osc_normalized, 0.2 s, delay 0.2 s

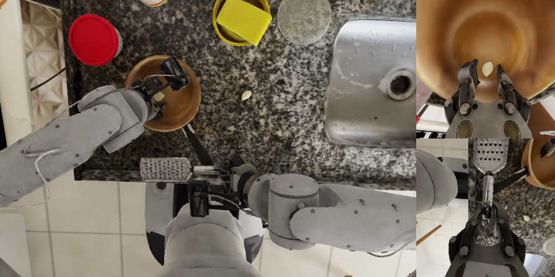R 231 -21 127, -10 41 -91, 99 10 -7, 20. L 389 151 25, 7 -16 -98, -82 -57 4, 37. Camera 472 24 767, -25 -1 -97, 4 -100 0

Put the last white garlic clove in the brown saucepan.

[0.000, 0.000, 0.000, 0.000, 0.000, 0.000, 1.00, 0.026, -0.271, 0.195, 0.014, 0.045, -0.001, 0.38]
